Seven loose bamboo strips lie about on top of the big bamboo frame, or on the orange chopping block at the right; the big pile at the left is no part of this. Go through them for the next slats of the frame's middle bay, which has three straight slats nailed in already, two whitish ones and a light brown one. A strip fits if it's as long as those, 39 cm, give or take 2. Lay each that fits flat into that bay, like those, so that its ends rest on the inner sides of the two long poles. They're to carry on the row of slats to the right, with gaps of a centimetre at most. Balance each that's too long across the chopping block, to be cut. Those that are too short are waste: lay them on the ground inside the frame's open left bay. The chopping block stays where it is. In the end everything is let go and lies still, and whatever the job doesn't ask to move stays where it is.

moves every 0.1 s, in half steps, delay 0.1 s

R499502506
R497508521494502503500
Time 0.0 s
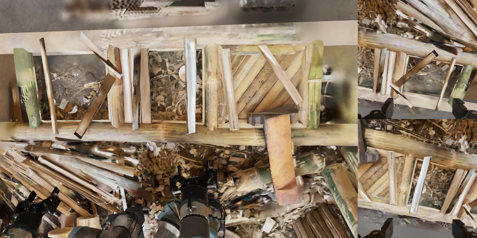C600 R477717191490587547402500479087 L346716163490587548402500480087

R492518543489504507500
R481534575481506512500
R466552607476508513500
R443578638470510514500
R414608664463512513500
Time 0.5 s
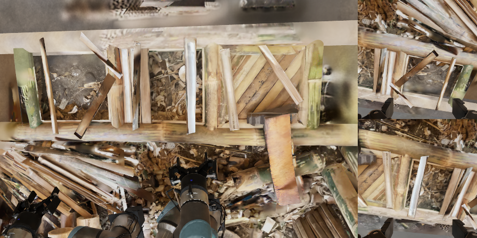C600 R475722200486590540402493482087 L346716163490587548402500480087

R378642681459514511500
R395620643467512508500
R363648645466512504500
R328678639466514498500
R357648607471510498500
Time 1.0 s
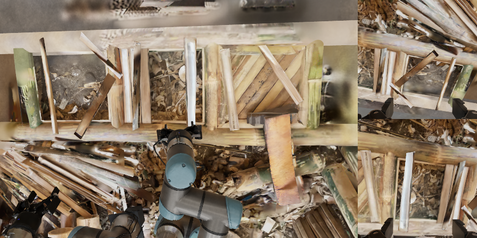C600 R461739222484595525402486490087 L346716163490587548402500480087

R320682604471512494500
R362638570479508493500
R327672567477510491500
R299702554476512487500
R334668540482510488500
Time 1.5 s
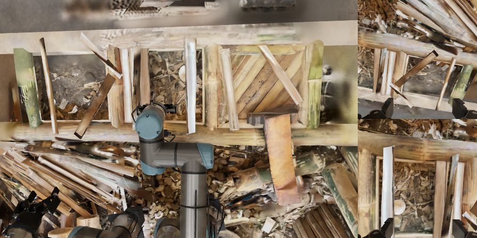C600 R437763236487598512401488497087 L346716163490587548402500480087

R314692524482510486500
R309698507484510484500
R351658501488508487500
R353658489490506485500
R373640482492506487500
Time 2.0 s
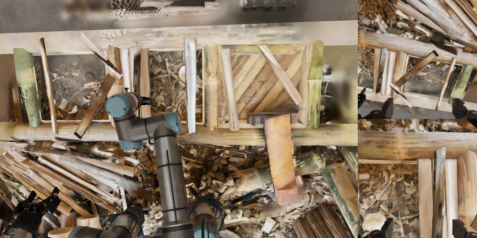C600 R410791240495600503400495503087 L346716163490587548402500480087

R397616483494504489500
R427582485497504492500
R455550492
R475526495
R488514500
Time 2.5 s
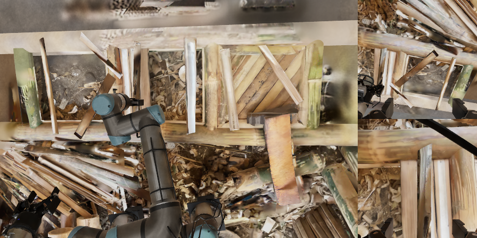C600 R396806238500600500400500505087 L346716163490587548402500480087

R494506501
R496504501
hold
hold
hold
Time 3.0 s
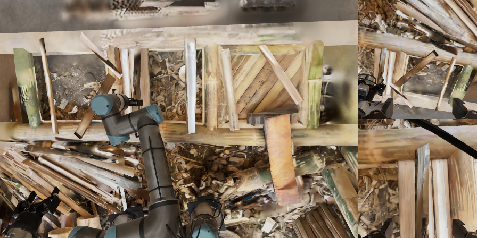C600 R394808238500600500400500506087 L346716163490587548402500480087

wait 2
R501508508498498500480
R502516516498498500480
R501526524498498500480
R502532528
R500534532500498500495
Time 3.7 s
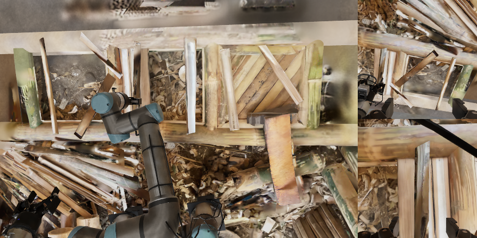C600 R394809239500600500400500505069 L346716163490587548402500480087

R499528526
R499528526
R501530526
R502532530
R502534532
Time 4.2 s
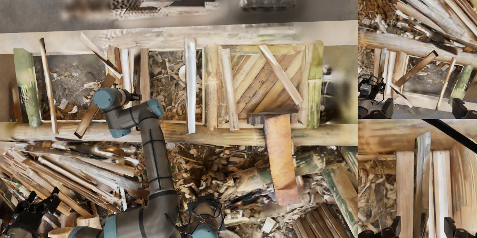C600 R394814243500600500400500504067 L346716163490587548402500480087

R500536534
R501530526
R501530526
R501532524
R501536526
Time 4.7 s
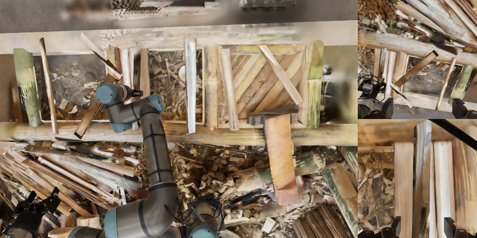C600 R394819248500600500400500504067 L346716163490587548402500480087

R502538528
R502540528
R502540528
R502542528
R501534524
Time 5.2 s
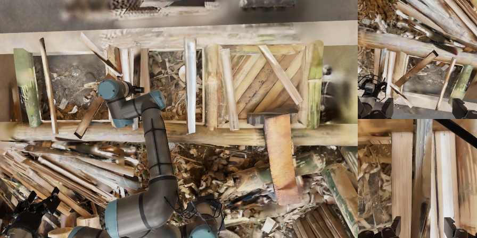C600 R394824252500600500400500504067 L346716163490587548402500480087

R503536522
R503538520
R502534516
R502532512
R503530508
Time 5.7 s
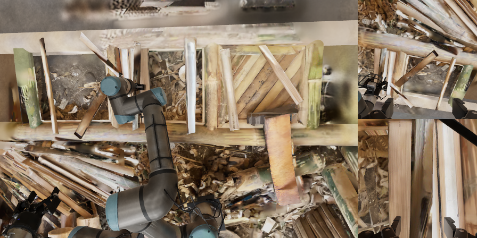C600 R394830255500600500400500504067 L346716163490587548402500480087

R502522504500500500460
R502514502500500500460
R502508502500500500460
R502504500
R502504500500500500460
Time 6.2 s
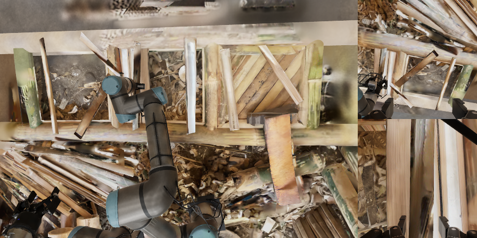C600 R394832255500600500400500504045 L346716163490587548402500480087

R502502500500500500462
R502502500500500500464
R502502500500500500464
R502502500500500500464
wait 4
R502494500
R502486500
R502474500
R502462498
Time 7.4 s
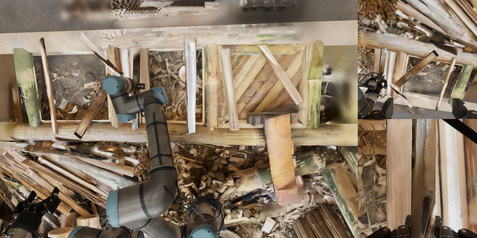C600 R394833255500600500400500504035 L346716163490587548402500480087

R500450500
R498444502
R498450502
R498450502
R498450502
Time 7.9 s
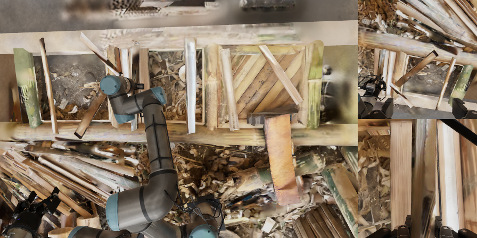C600 R394826255500600500400500504035 L346716163490587548402500480087

R498448502
R498444502
R498450500
R498462500
R498474500
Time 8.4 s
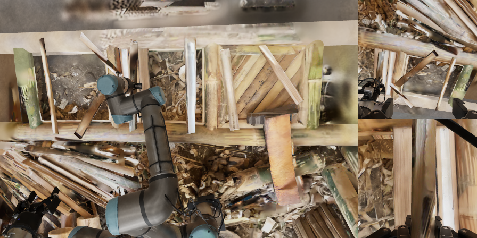C600 R394820255500600500400500504035 L346716163490587548402500480087

R500482500
R498488502
R498490502
R498494502
hold
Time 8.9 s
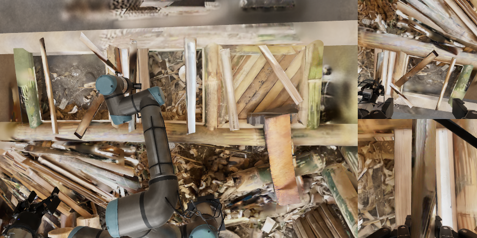C600 R394818255500600500400500504035 L346716163490587548402500480087

hold
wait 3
R512500502
R542496511498504500490
R590488523498510502490
R651478533496518502490
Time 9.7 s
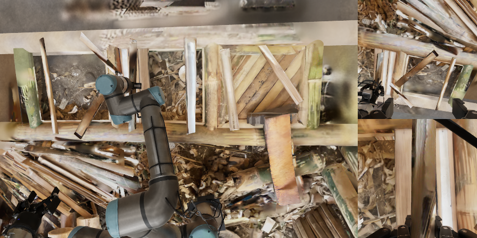C600 R397817256500600500400500505035 L346716163490587548402500480087

R715468539497526504490
R775460537495534505490
R729466525497528504490
R766462514497534506490
R698472503497524504490
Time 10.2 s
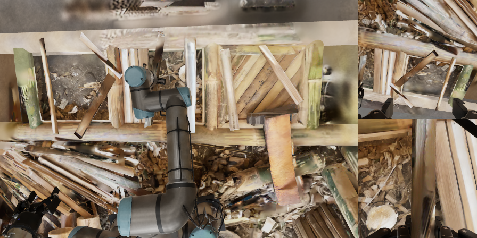C600 R426813262498600499402498517035 L346716163490587548402500480087

R751464490497532506490
R802458467497540506490
R754466467497534506490
R799460439497540508490
R719472445499530506490
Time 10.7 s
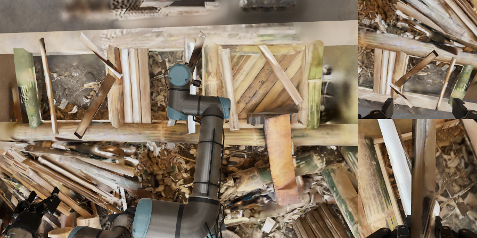C600 R465807260495600498406496534035 L346716163490587548402500480087

R763466413499538508490
R698474428501530506490
R746470391501538508490
R686476411501530506490
R729472369501538508490
